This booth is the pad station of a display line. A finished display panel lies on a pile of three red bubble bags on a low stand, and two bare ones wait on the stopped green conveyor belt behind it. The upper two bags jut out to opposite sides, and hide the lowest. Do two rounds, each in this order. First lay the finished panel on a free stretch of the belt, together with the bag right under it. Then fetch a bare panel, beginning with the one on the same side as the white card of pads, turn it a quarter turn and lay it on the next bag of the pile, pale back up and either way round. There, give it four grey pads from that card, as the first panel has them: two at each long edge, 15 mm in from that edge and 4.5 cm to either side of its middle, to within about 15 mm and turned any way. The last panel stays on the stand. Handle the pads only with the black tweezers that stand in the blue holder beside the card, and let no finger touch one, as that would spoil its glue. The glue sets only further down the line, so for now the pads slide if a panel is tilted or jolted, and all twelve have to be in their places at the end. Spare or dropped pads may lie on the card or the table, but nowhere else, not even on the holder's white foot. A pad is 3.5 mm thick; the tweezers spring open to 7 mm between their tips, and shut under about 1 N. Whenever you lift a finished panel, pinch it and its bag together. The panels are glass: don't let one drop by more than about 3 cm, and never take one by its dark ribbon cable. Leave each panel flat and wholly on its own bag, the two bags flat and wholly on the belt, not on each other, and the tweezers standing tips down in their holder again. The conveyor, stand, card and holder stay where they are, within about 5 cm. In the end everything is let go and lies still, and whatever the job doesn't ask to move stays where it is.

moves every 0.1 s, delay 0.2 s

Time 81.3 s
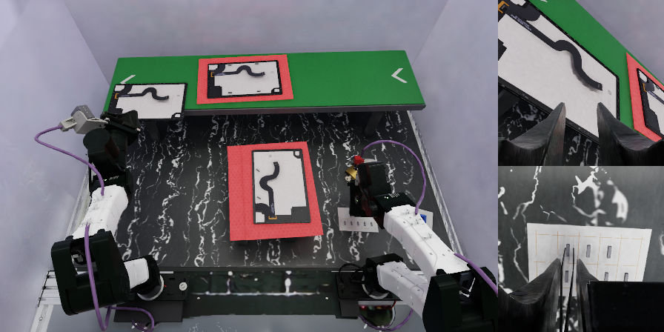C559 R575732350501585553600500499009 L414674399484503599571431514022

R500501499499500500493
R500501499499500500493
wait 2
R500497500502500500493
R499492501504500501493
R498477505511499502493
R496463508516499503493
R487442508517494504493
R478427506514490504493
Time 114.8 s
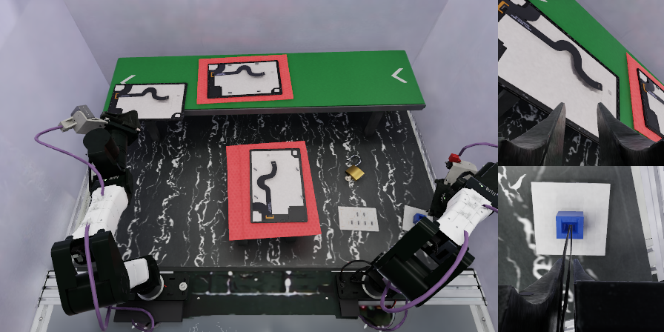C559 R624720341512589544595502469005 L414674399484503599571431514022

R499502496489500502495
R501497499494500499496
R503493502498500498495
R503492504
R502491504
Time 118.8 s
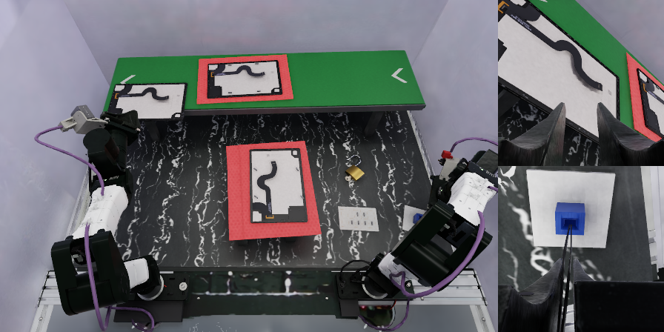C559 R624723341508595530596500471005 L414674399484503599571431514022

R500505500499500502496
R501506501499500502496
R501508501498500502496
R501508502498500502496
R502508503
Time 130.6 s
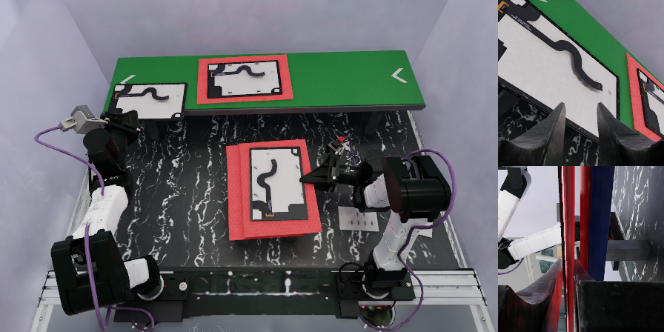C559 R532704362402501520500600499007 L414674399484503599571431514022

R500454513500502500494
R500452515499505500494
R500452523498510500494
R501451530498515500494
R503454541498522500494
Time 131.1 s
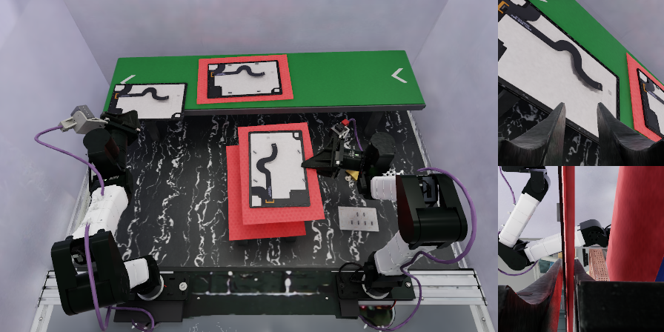C559 R531688365402500521500600502007 L414674399484503599571431514022

R505457549498527500494
R509463558499532500494
R514467565499536500494
R521474573501540500494
R527477578502543500494
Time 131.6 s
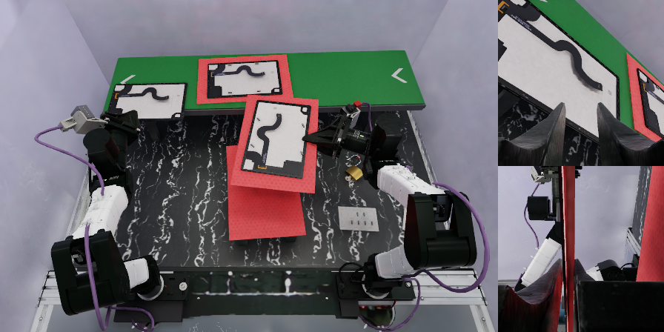C559 R532675378410502543501600498007 L414674399484503599571431514022

R535480581504545500494
R541483584504547500494
R549485581504548500494
R555483576505549500494
R559478567507548500494
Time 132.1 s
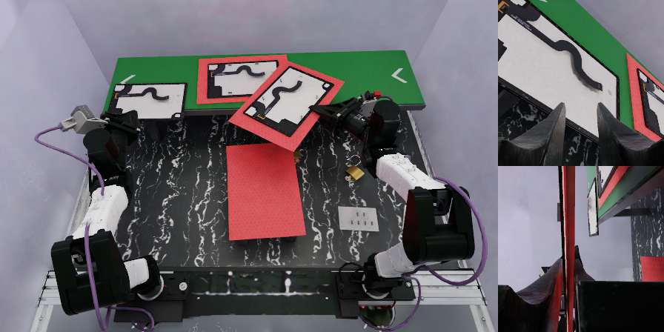C559 R541673403439507579503600493007 L414674399484503599571431514022

R561473560509547500494
R560470551510545500494
R559469544511543500494
R556468535511539500494
R552468528511536500494
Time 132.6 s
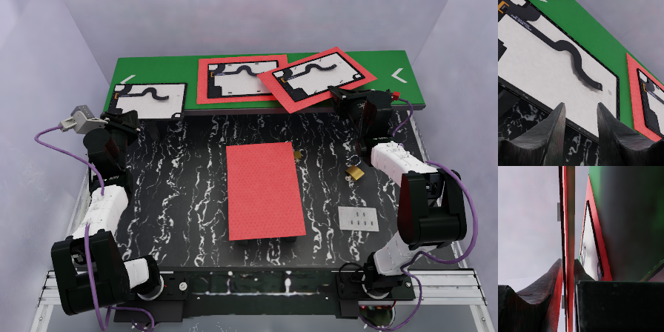C559 R559677425485513598504599488006 L414674399484503599571431514022

R546470521511531501494
R539471517511527501494
R530474513511520501494
R523476511510516502494
R516477509510511502494
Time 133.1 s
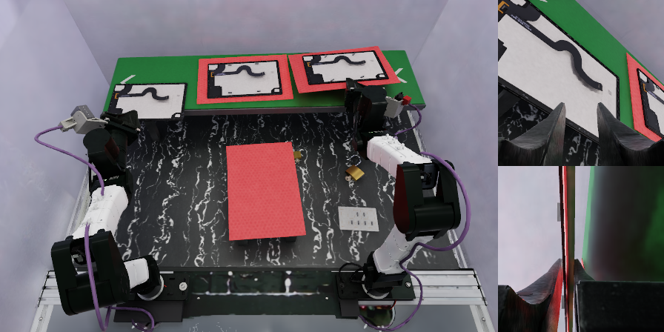C559 R573679432518513597505599486006 L414674399484503599571431514022

R511477508510508503494
R507479508510505503494
R505482508510504503494
R505486508509504503494
R505489507508504502494
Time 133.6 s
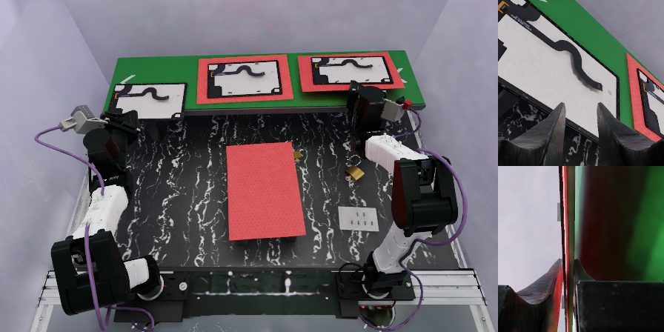C559 R578682433528515595505598483006 L414674399484503599571431514022

R505493507507503502494
R505497506506503501494
R505501505505503501494
R505504504504503500494
R505506503503503500494
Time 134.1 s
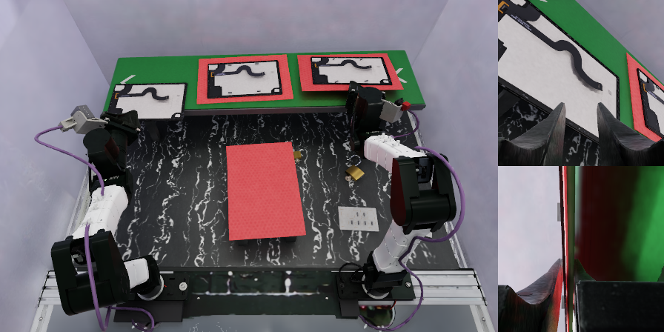C559 R578684434528515595502599484007 L414674399484503599571431514022

R505508503502503500494
R505510502501503499494
R505511502501503499494
R505511502500503499494
R505511502500503499494
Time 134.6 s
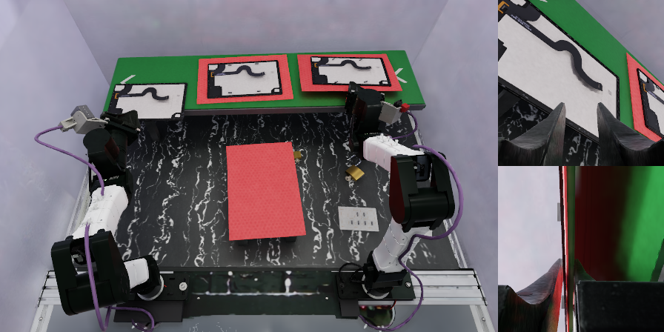C559 R578685434528514595501599485007 L414674399484503599571431514022

R505510502499503499494
R505510501499503499494
R505510501499503499494
R505510501499503499494
R505510501499503499494
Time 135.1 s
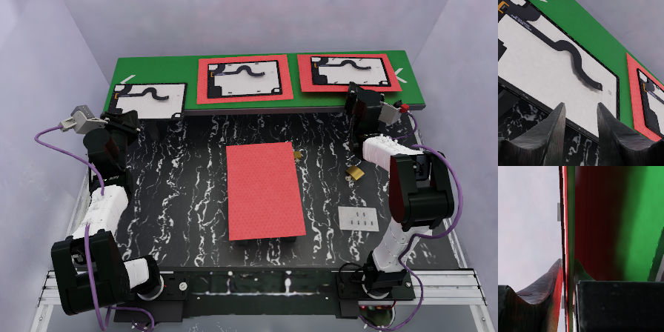C559 R578685435528513595501599486007 L414674399484503599571431514022

R505509501499503499494
R505508500498503499494
R505507499498502499494
R505507499497502499494
R505507499497502499494
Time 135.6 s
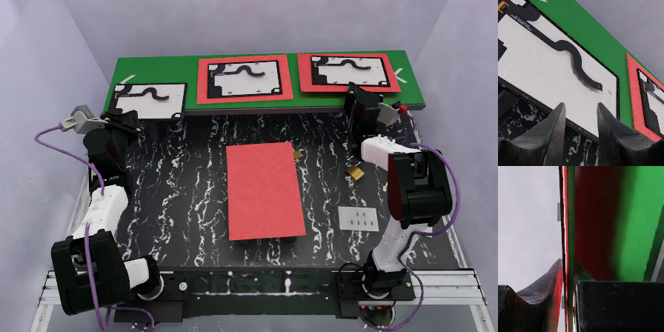C559 R578686435529512595501599487007 L414674399484503599571431514022

R505506499497502499494
R504506499497502499494
R503506499497501499494
R503506499497501499494
R503506499498501499494
R502506499
R502506499
R502506499
R502505499
R502505499
R502505499
R502504499
R502504499
R501503499
R501503499
R501503500
R501503500
R501502500
R501502500
R501502500
R501502500
hold
R501502500
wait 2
R500502500
hold
R500501500496500499516 L500500500500500500536
R500500500493500499516 L500500500500500500536
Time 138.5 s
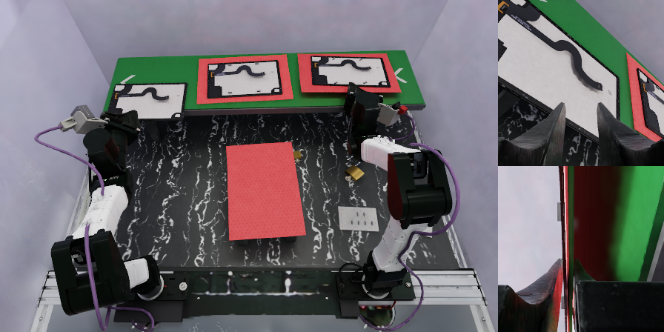C559 R578686435530512595501599487007 L414674399484503599571431514022

R500500499491500500515 L500500500500500500526
R498504499489499500500
R497506496488498501500
R496507493487498501500
R495508489486498502500
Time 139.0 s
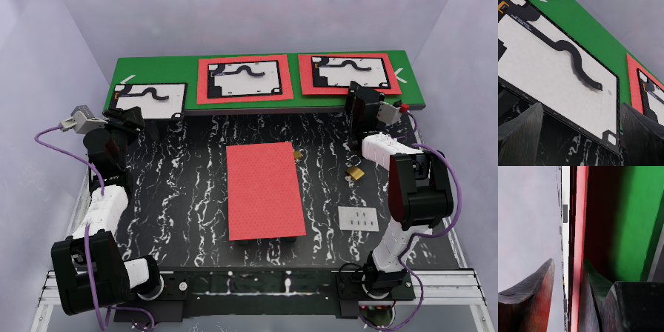C559 R579687435532518593502598480020 L414674399484503599571431514058

R494509486485497503500
R493508484485496503500
R491506482485495504500
R490506480485495505500
R489507478485495505500
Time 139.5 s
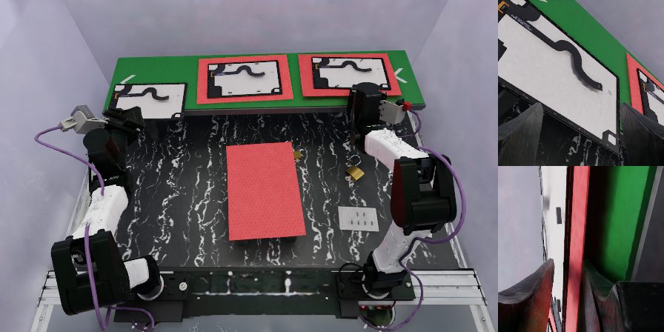C559 R581689432536530589504594467021 L414674399484503599571431514058

R489506477485495506500
R488506476486495506500
R488504475487495507500
R487502475489495507500
R489497479489492504500
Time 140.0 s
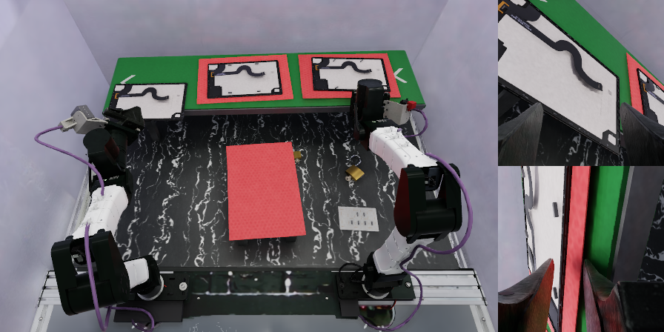C559 R582689426537541584505589455021 L414674399484503599571431514058

R491493483489489500500
R496481481484482492500 L500503501500500497500
R501468476480475485500 L500505502501500494500
R506451464477467480500 L501512505502500486500
R504419465484460479500 L501519507504500478500
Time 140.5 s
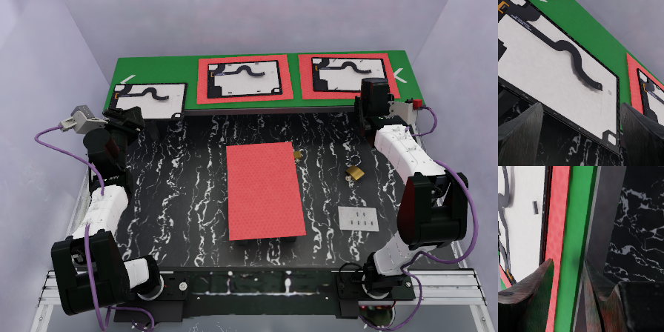C559 R585693417538555575515576437022 L414674399484503599571431514058

R507413451487455480500 L501527507505500469500
R512417436488452480500 L501530506506500462500
R518440425490455483500 L501524504509500459500
R521458424492459486500 L502518502511500457500
R519483429497464490500 L503513501512500460500
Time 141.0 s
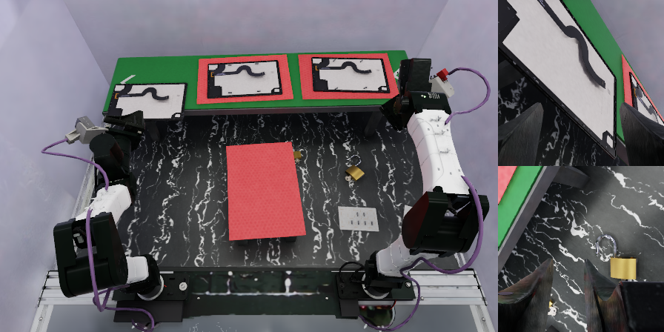C559 R598682395533574559559533426022 L414684401483506598548414514058

R517502435500468492500 L502508501512500462500
R512517441503470493500 L502503504511501470500
R509518449508471493500 L501500507509501477500
R504515462513472493500 L501498511507501485500
R502513471516473492500 L502498514505501491500
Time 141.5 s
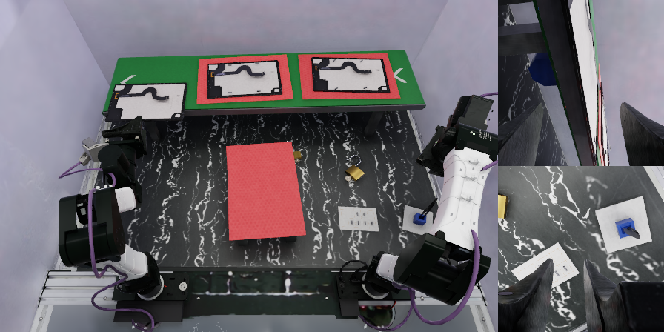C559 R613691356525586544581505442022 L414692402483506598508401507058

R499506488519476491500 L502496517505501495500
R499502500520478491500 L501493519505501498500
R500490516522482491500 L502490517505501499500
R503482527523486492500 L503490513505501500500
R505475534524490493500 L504490509504501500500
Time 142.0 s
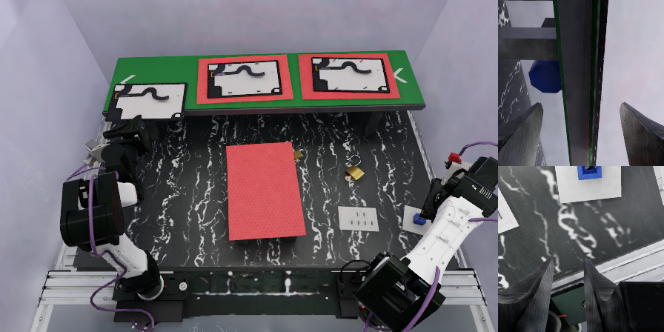C559 R613707331518590539591499460022 L413696407483506598498400506058

R505472537524493494500 L504491507504501500500
R506471538524495495500 L503492506503501500500
R506470538524496495500 L503491505503501500500
R506470538524497495500 L503492505503501500500
R505470537524498496500 L503492505503501500500
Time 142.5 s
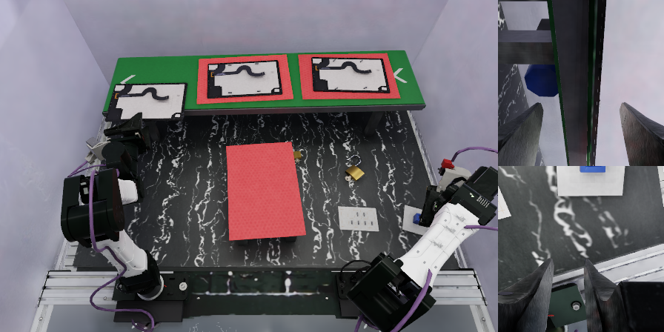C559 R612709330516590541595498468022 L413695408484505599498400505058

R505472535522498496500 L503493505
R505476531519498497500 L502496503
R505480527515498498500 L501498501
R505484522512498499500
R504486516509498498500
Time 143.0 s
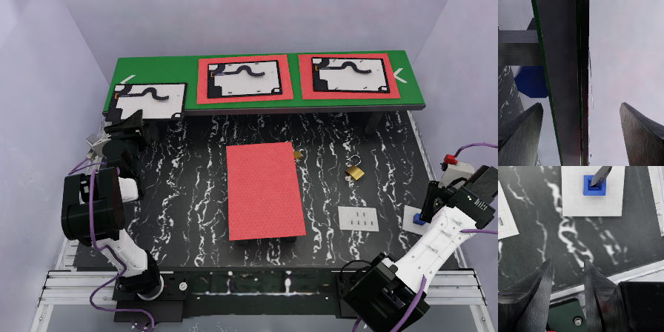C559 R613706334518584551595499468022 L414694410485502599498400502058

R504491510506499498500
R502496505
hold
hold
R500502498
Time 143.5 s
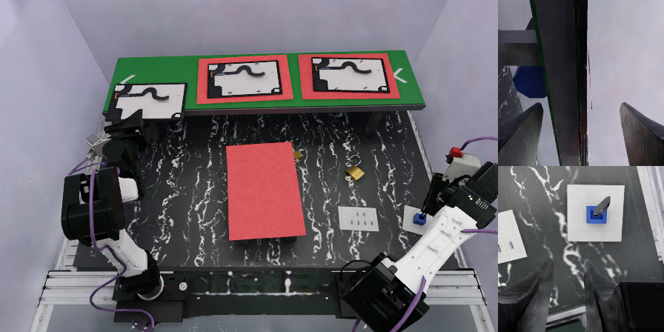C559 R614702340519578560595501469022 L414693410485502599498400502058

R500502498
R500502498
R500502498
R500502498
R500502498
R500502498
R500502498
R500502498 L500500500500500500460
R499502498 L500498500500500500460
R499501498 L500498500500500500460
R499501499 L500498500500500500480
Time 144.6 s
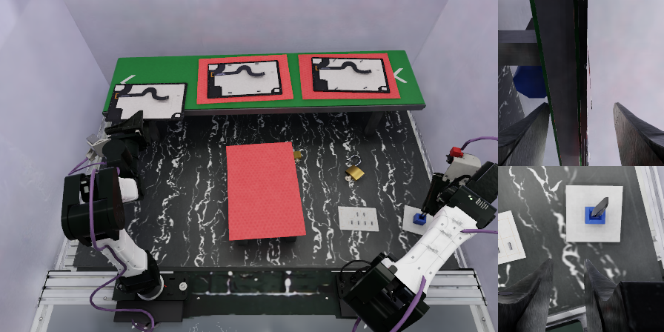C559 R615702340519578560595500469022 L414693410485502599498400502034

R499501499 L500498500500500500485
R499501499
R499501499 L500498500
R498501499 L500495501
L499487501
L499480502
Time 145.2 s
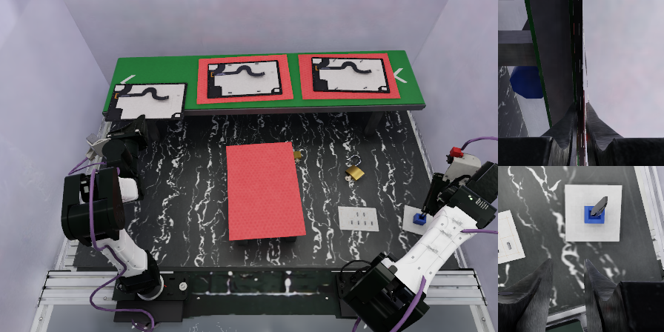C559 R615702339520578559595500468022 L414693410485501599498400501004

L502471502
L505463501501502500497
L517458499503507500497
L528453498505512501497
L545455495506519501497
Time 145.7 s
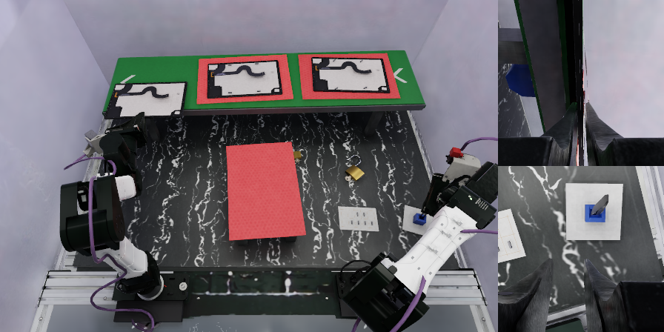C559 R614702339519578559595500468022 L414690410485508599496400507004

L560460493507526500497
L574468486507533500497
L583474481507538500497
L589476471508542500497
L593475463509545499497
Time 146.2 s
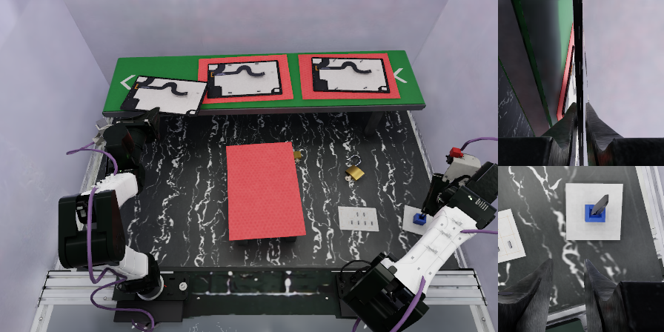C559 R614702339519578559595500468022 L430684409507510599497401510004

L592475451509548499497
L589477441509549499497
L581480433508549499497
L575484427508549499497
L563488424507546499497
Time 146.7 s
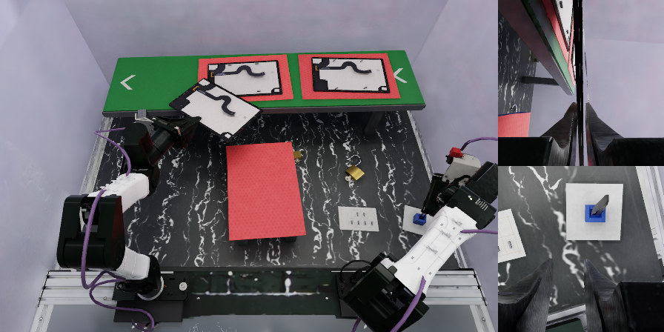C559 R614702339519578559595500469022 L463681398555508583499401510004

L554492424506544499497
L541497429506539499497
L532499434506535500497
L522505445506529501497
L516510454506524501497
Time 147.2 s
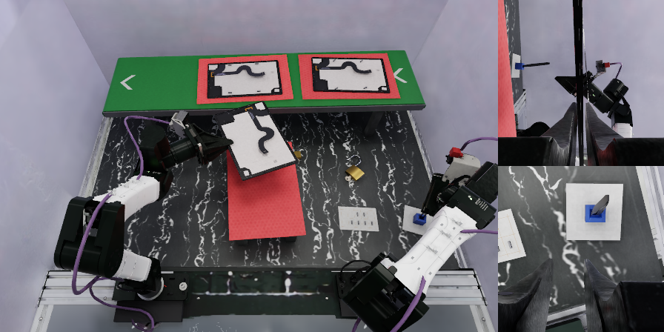C559 R614702339519578559595500469022 L486680376589506546501400510004

L509516467506517502497
L504523477505512503497
L501529485505508504497
L500533490505505505497
L500535490505504505497
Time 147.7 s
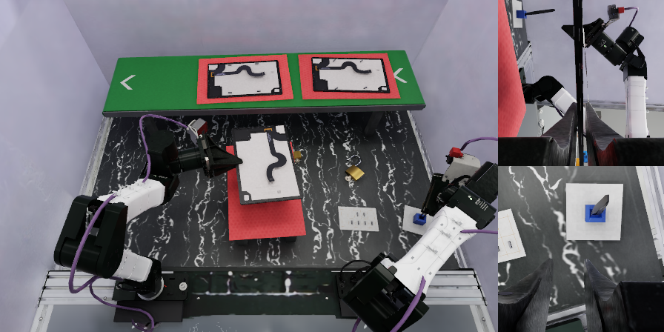C559 R614702339519578559595500469022 L492683365596507526505400507004

L500534490505504505497
L500532490505504505497
L500530491505504504497
L499526491505503504497
L499524492504503503497
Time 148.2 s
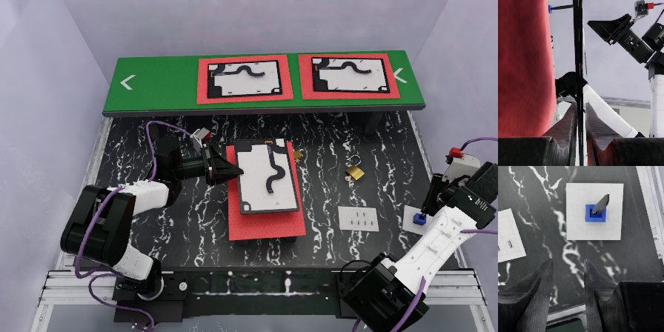C559 R614702339519578559595500469022 L492695364596513524512401506004

L499518492504502502497
L499513493504502502497
L499509493504502501497
L500505493504503500497
L500505493502503500497
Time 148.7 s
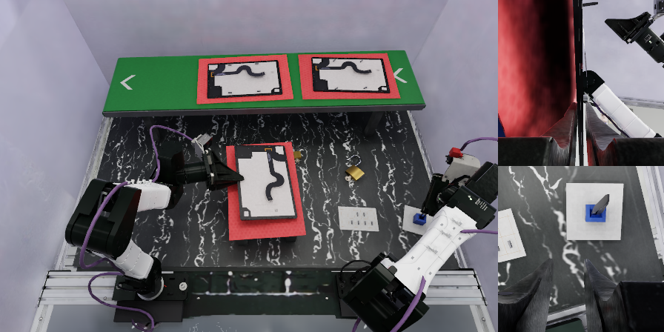C559 R614702339519578559595500469022 L492701363596517524516401504004

L500504493502502500497
L499504493
L499504494
L500502496
L500500497
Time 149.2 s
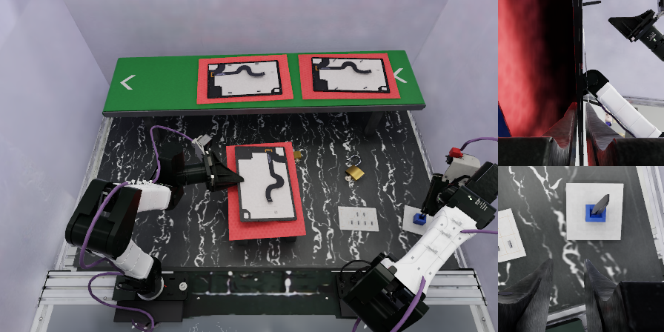C559 R614702339519578559595500469022 L492702363596517524517401503004

L500500497
L500501497
L500501498
L500501498
L500501498
